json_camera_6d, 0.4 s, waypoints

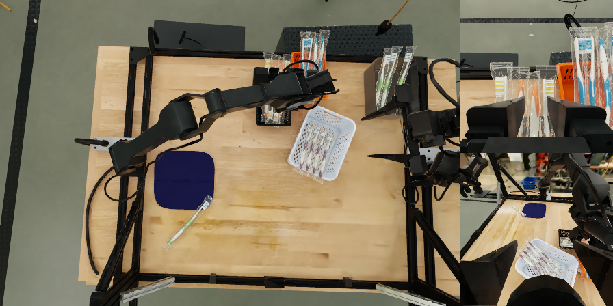R 313 -36 591, -85 16 51, -12 -99 11, 79. L 161 -254 811, 3 -62 78, 100 5 0, 26. Camera 873, 0 -10 -100
{"right": {"position": [0.313, -0.036, 0.591], "rotation": [-0.517, -0.033, -0.855, -0.119, -0.987, 0.110], "gripper": 0.079}, "left": {"position": [0.161, -0.254, 0.811], "rotation": [0.036, -0.783, -0.621, 0.999, 0.047, -0.002], "gripper": 0.026}}

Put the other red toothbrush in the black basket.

{"right": {"position": [0.313, -0.036, 0.591], "rotation": [-0.517, -0.033, -0.855, -0.118, -0.987, 0.110], "gripper": 0.080}, "left": {"position": [0.156, -0.237, 0.789], "rotation": [0.044, -0.789, -0.613, 0.998, 0.061, -0.007], "gripper": 0.026}}
